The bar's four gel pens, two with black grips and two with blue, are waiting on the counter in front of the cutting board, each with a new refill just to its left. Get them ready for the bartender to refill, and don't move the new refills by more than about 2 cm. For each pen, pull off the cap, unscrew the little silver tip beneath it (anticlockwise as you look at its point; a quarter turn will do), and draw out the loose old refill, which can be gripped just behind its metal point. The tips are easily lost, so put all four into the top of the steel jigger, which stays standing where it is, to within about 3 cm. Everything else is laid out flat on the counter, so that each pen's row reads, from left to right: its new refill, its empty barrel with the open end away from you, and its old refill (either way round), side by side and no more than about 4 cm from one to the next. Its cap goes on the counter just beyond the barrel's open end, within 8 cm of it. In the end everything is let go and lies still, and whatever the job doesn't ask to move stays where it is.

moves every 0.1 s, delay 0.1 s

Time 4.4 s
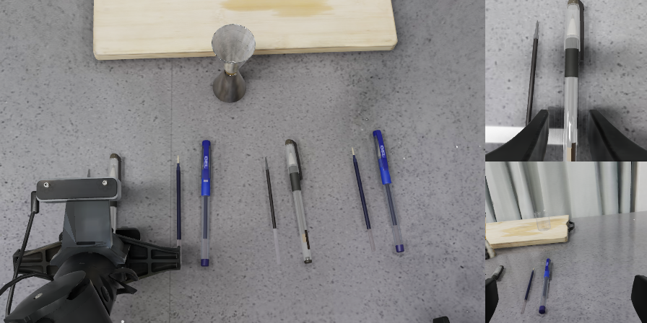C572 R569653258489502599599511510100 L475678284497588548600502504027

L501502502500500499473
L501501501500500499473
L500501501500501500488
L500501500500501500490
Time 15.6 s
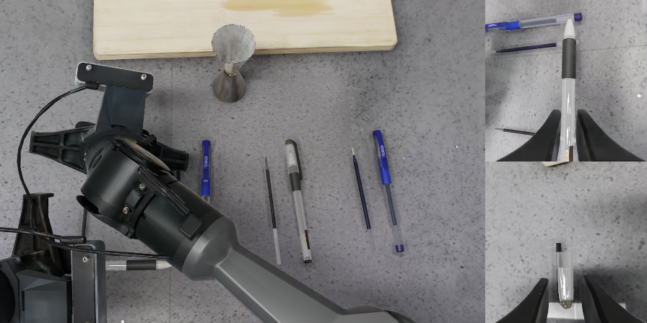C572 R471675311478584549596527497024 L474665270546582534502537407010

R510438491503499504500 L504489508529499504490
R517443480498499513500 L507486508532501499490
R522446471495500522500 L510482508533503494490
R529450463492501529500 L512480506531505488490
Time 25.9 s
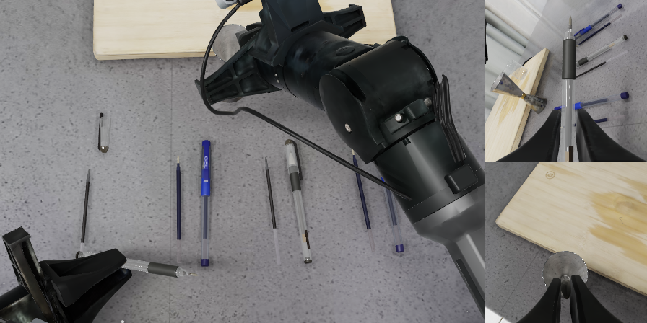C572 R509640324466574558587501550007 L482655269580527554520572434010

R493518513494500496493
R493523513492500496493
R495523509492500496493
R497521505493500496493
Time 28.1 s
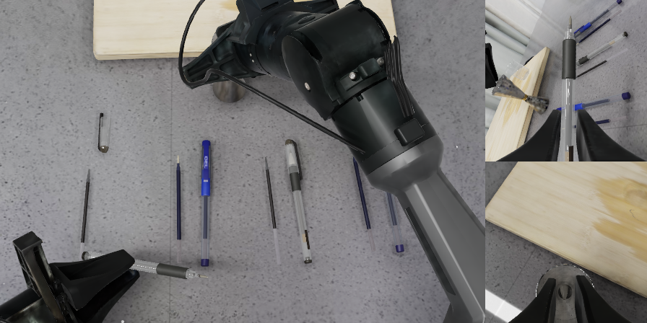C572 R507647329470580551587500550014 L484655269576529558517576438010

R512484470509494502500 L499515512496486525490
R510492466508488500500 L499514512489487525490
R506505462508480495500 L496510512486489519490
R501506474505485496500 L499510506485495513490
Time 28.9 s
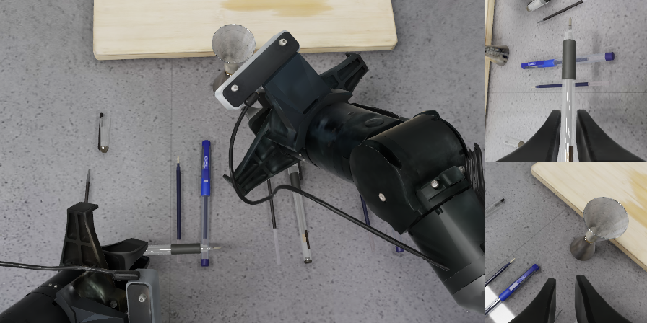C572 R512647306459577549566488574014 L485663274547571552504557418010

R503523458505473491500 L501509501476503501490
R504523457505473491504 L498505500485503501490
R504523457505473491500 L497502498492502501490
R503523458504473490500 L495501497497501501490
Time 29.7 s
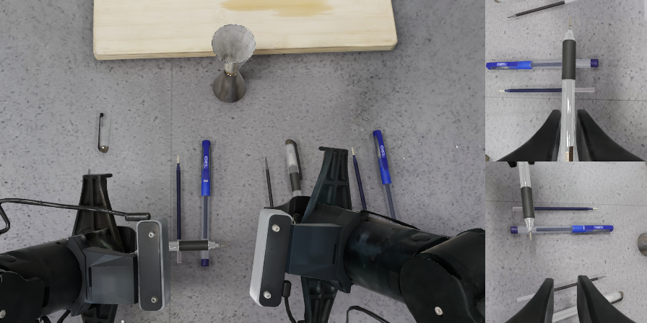C572 R516656279452581534506465593017 L487665275548581532504535406010

R477527492498495499500 L496500498
R481522499497499500500 L497500499
R490520501495501500500
R497519499494501499500
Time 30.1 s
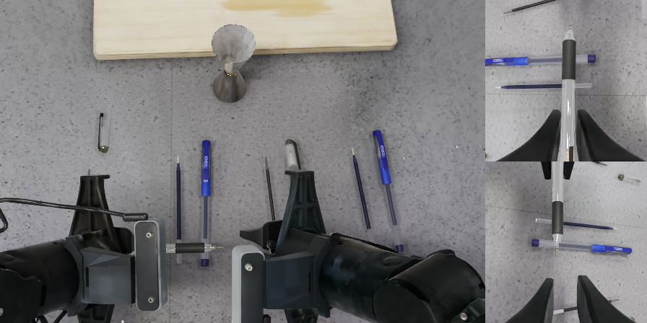C572 R510659276450580532497461592017 L486666274547582531503534406010

R498517499494501499500
R498517499494501499500
R498517499494501499500
R499513498496501499500
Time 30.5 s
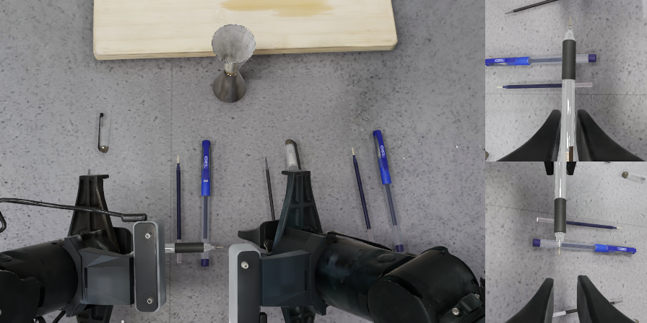C572 R510661276451581531497463593017 L486665274548582532503534406010

R500508498497501500500
R500504499
hold
hold
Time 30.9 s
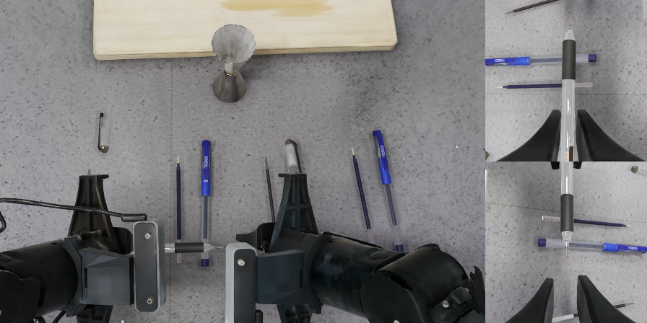C572 R510664275451582529498466594017 L486665274548582532503534406010

hold
hold
R495502502
R490505503
R485506504
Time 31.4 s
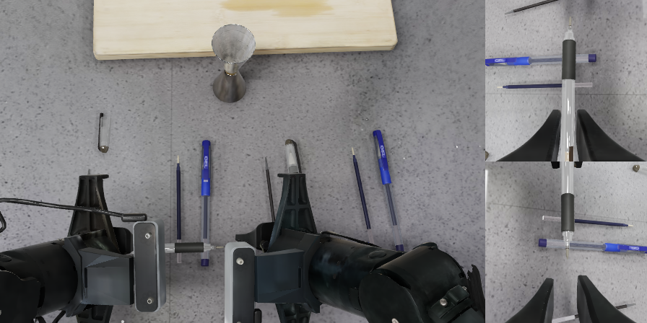C572 R510665276451583528498466594017 L486665274548582532503534406010

R483504505501500501500
R484499505
R485496504
R490494503
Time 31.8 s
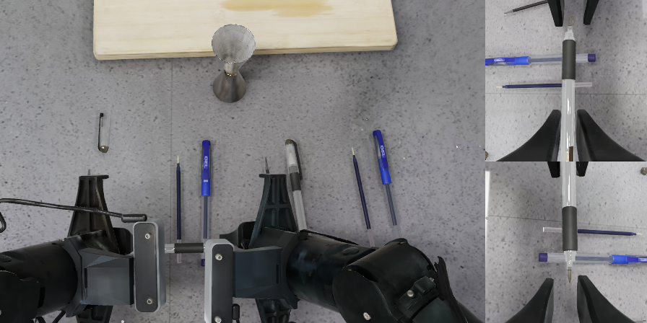C572 R505668276451583527499468595017 L486665274547582532503534406010

R494494502
R497493502
R497493502
R498493502
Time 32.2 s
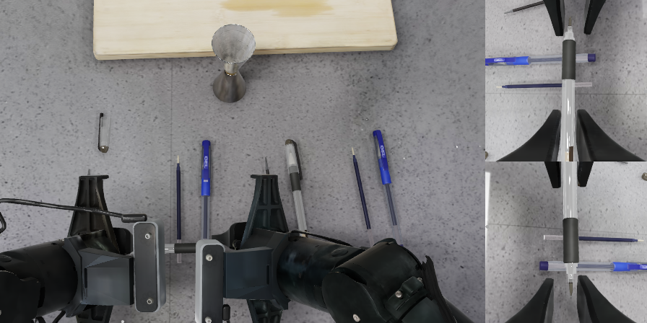C572 R504668276451583527499468595017 L486665274547582532503534406010

R498493503
R498494502502499501482
R498496501501499501482
R499498500
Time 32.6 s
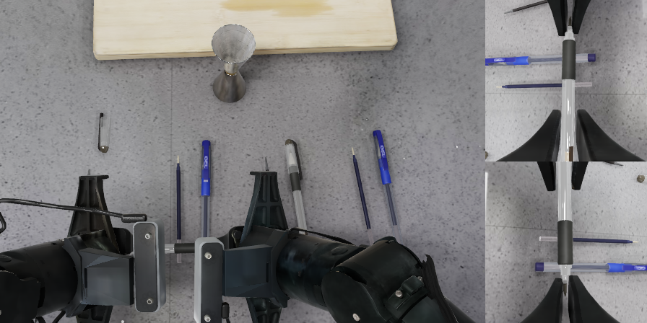C572 R503667277451582528499467594001 L486665274547582532503534406010

R499498500
R499498500
hold
hold
hold
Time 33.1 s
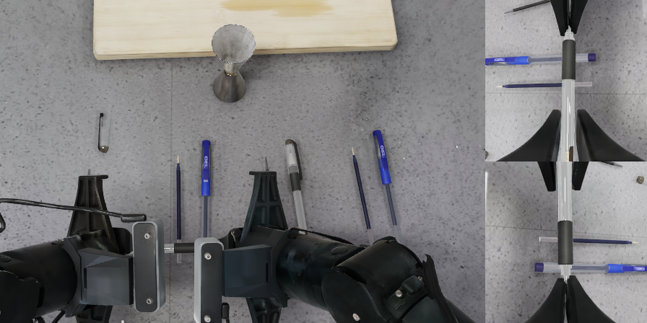C572 R503667277451582528498467594001 L486665274547582532503534406010

hold
hold
R511500500 L491500500
R522502500 L481500499
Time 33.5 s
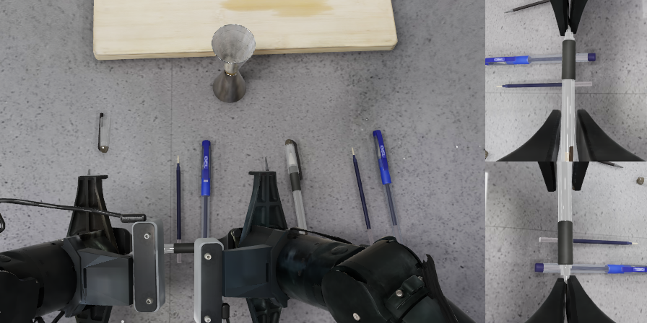C572 R503667277450582528498466594001 L485665274547582532503534406010

R532503499 L473501498
R537505497498501498499 L470503496498501501490
R537506496497501498499 L471503495497501500490
R537507495497500498499 L472503494497501500490
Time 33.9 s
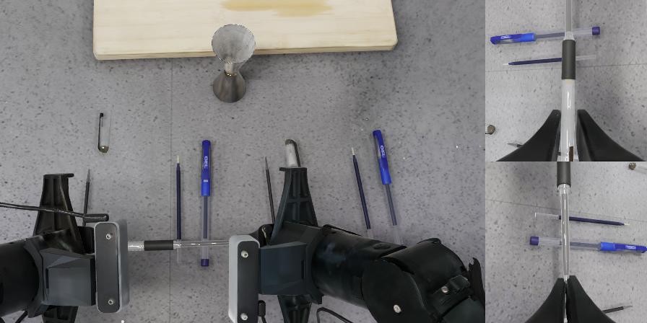C572 R511666278450581530498464593001 L477665275547582533503536407010

R536506495497500499499 L483504496496495499490
R535505494497500499499 L494503499495489497490
R533505493496500499499 L501503502494480495490
R533505492495500499499 L502503506494474494490
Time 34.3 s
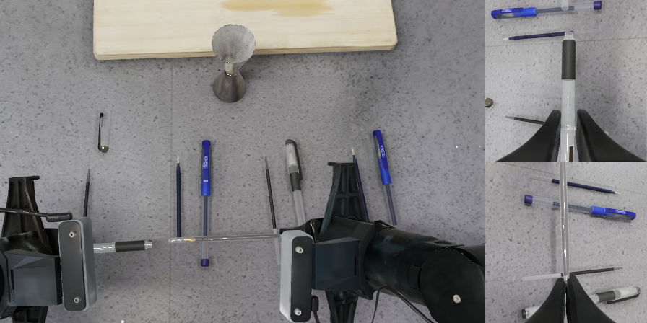C572 R523664279450580532498462593001 L471665274545582534510533406010

R522507490495499499499 L502502508495470494490
R511509489494499499499 L502502509495469494490
R503510489494499500499 L502501509496469494490
R502510489493500500499 L502500510496470494490
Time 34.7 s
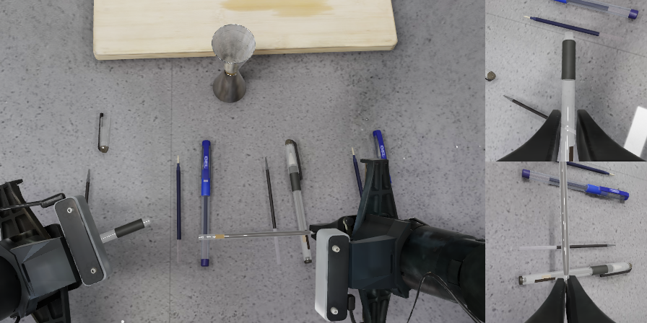C572 R529663280451580533498461592001 L472666276537583542541526413010

R502510490493500500499 L502500511497470494490
R502510490493500500499 L502500511497470494490
R501509491494500500499 L503500513498470494490
R500507494496501500499 L504498514498470494490
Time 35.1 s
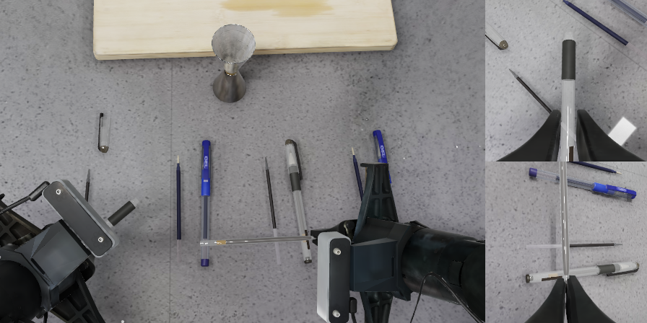C572 R529664278451582530497464593001 L472667278525584548570518431010

R500504497 L504497514498470495490
R500502499 L502498513498471496490
L500499511498471496490
L499499511498471496490
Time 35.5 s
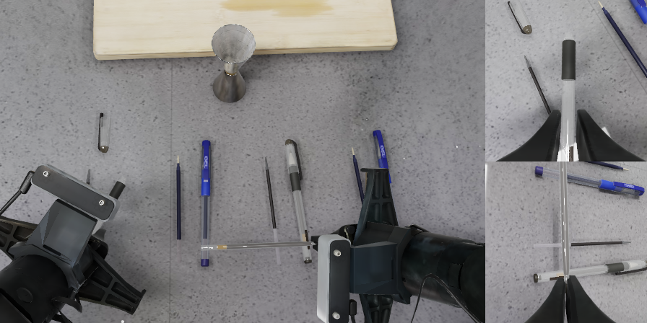C572 R530665277451582529498466594001 L472667281514585550590510459010

L500499509498471496490
L500500508497471497490
L501509509498479498490
L501517510499487500490
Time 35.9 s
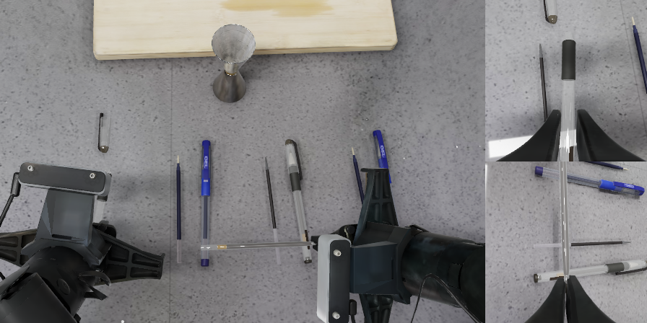C572 R530665277451582529498466594001 L473668283503588548600502491010

L501522508501494501490
L501522506
L500519504502501502490
L500515503501502502490
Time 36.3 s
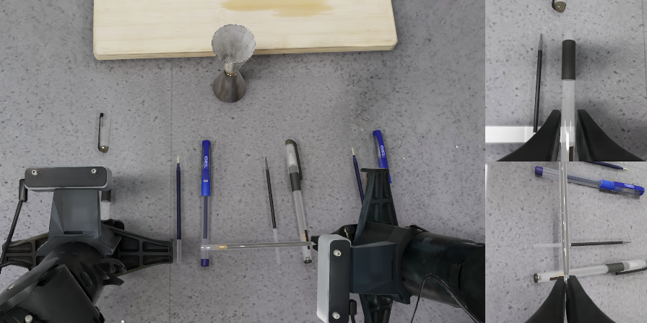C572 R530665277451582529498466594001 L474675285501588547600499501010

L499509503501502503490
L498504504502502503490
L497502503502502504490
L496501503502502504490
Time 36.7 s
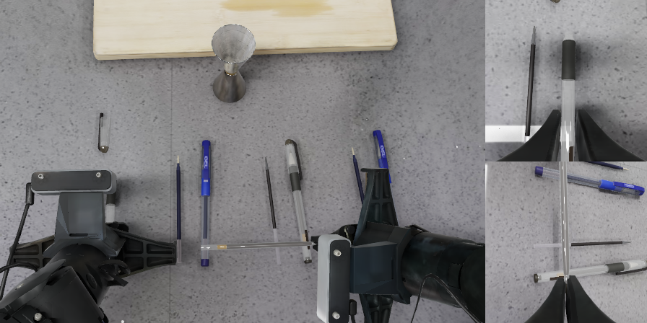C572 R530665277451582529498466594001 L475678285502589546600497501010

L496501503502502504490
L496501503502502504490
L497501502501502503490
L498501501
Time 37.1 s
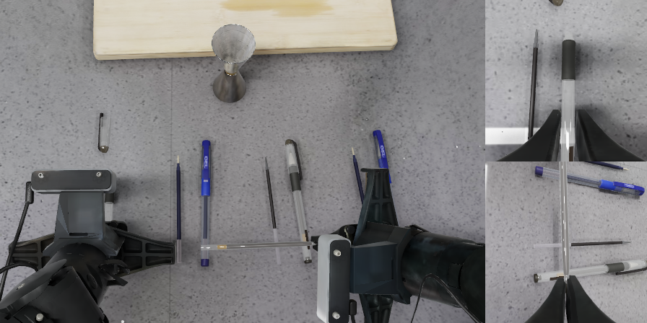C572 R530665277451582529498466594001 L474678285500588547600499500010

hold
hold
hold
hold
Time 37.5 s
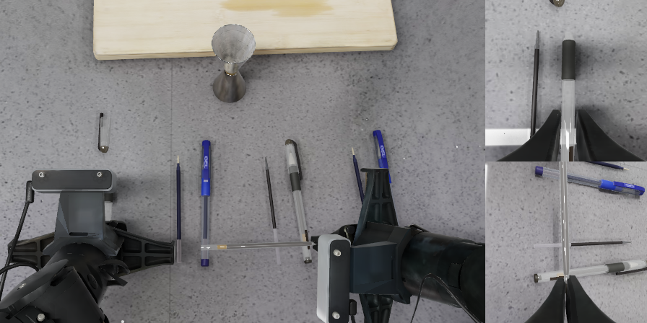C572 R530665277451582529498466594001 L474678285500588547600500500010

L500499500500500501514
L499499500500500501508
R492500500498507502499 L500498500
R485499500497514503499 L499497500
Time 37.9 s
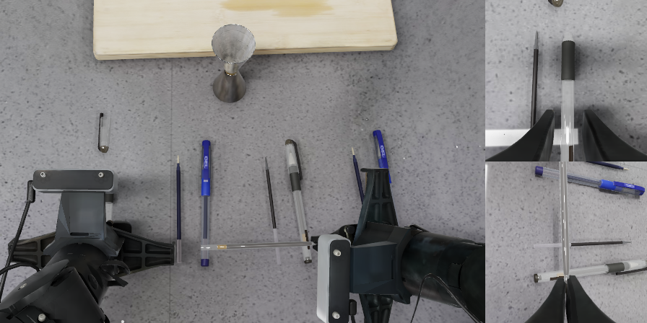C572 R529665277451582529499467594001 L474678285500588548600501499019

R478499501495521505499 L500490500
R475498504496526506499 L500483501
R474496505496527507499 L501474501
R474495506497527508499 L501466501
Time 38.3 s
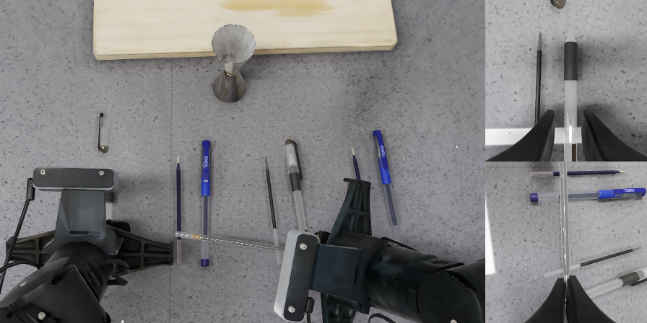C572 R522666275454583532520475595001 L473677285498588547600503498018

R474492507498525508499 L485464495503500498500
R472489510499525508499 L469465490505500498500
R470486510500525509499 L451474484507500498505
R469486510500525509499 L438485480508501499505
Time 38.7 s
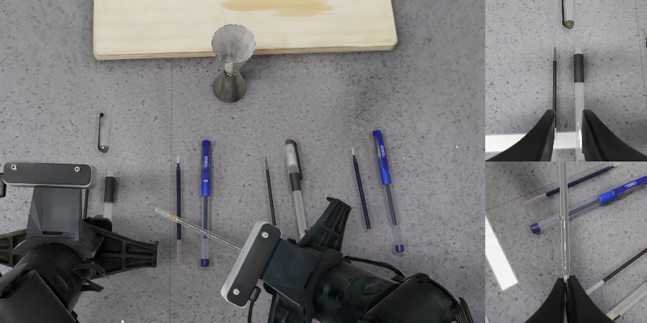C572 R513668273461585536548486587001 L468666283500586551600501497019

R467485509500526510499 L435490478508501499506
R466484508500526510499 L438490480509503499500
R466484507499527510499 L448490484509503498500
R466484507499527510499 L457492487508503498500
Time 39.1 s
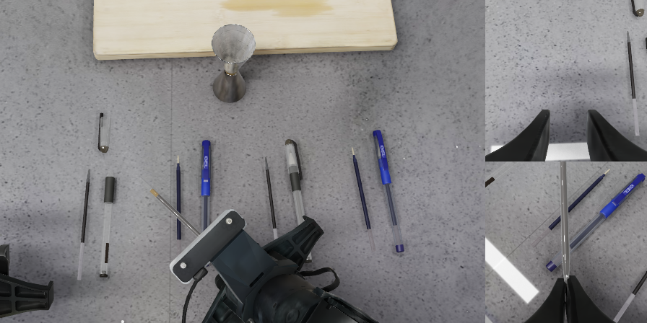C572 R503667273468585541573495568001 L445662275500582557600502497025

R467483507498528510499 L477494495506503498500
R467483506498528510499 L493496502504502498500
R468482506499528510499 L502496506503500497500
R468481506499527510499 L504496508503499497500
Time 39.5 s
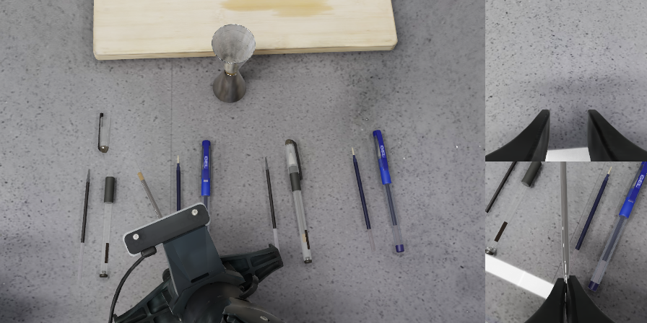C572 R492667272476587543592506538001 L436661270502580560600503493025

R473483507499527510499 L504497508503499497500
R478486507499527510499 L504497508503499496500
R483497507502519507499 L503498507502499497500
R484507507504510505499 L502499504
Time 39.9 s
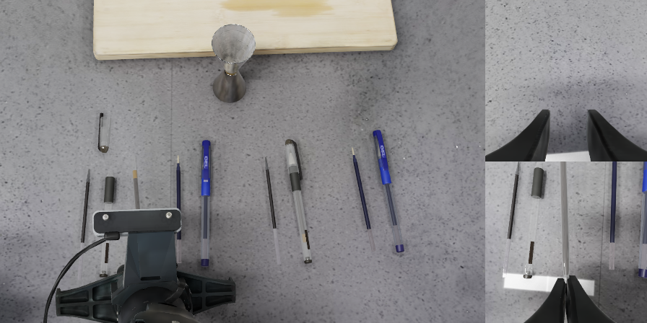C572 R482669271484589542599516505001 L437660271503579562600502493025

R490512508506503503499 L501500503
R493512510507499503499
R497507510508497503499
R498504510508496502499
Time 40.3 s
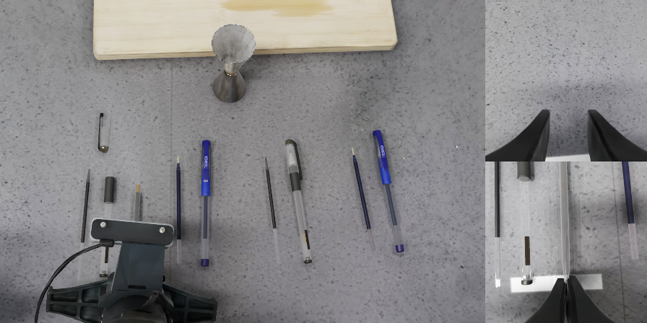C572 R480678270486590541598517495001 L437660272503578563600501494025

R500498509508496501499
R501497507506496500499
R501497507506496499499
R502497506505496499499
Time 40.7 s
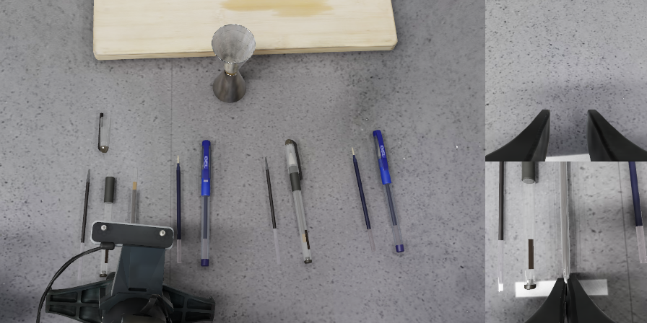C572 R479678271484588544598520496001 L437660272503578562600501494025

R502497506505496499499
R502497507505496499499
R502497506505496499499
R502497506505495499499
R501497506505495499499
R501497506505496499499
R502497507505496499514
R502497507505496499513
R502493507505496499509
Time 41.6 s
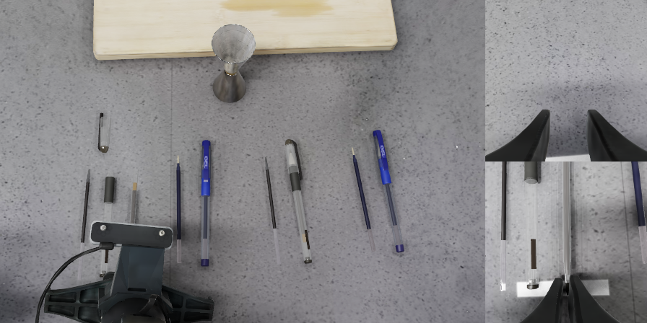C572 R478678271483588544598521497008 L437659272503578563600501494025

R506490507505497497500
R507479507505497497500
R507467507505497497500
R506457508505497498500
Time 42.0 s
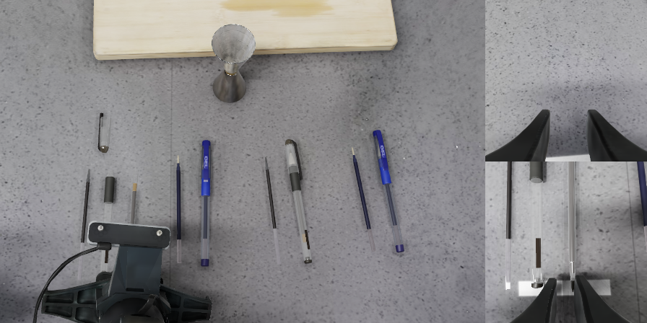C572 R479678270485589543598519496013 L437659272503578563600501494025

R503449510507497500500
R512447517507497499500
R523447524508498496500
R541460536508498492509
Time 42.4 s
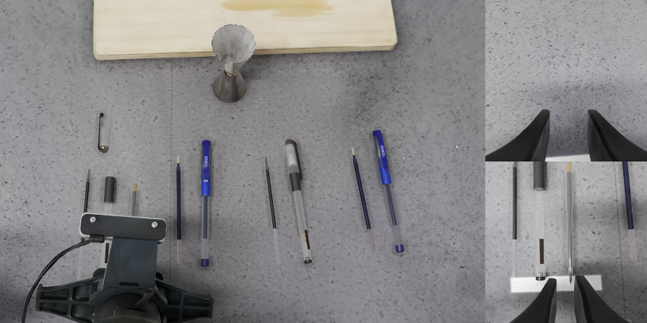C572 R479671271487590541599516497013 L437659272503578563600501494025

R553473544509497489509
R554484544509497489508
R551490539509497489505
R534496528508496493500
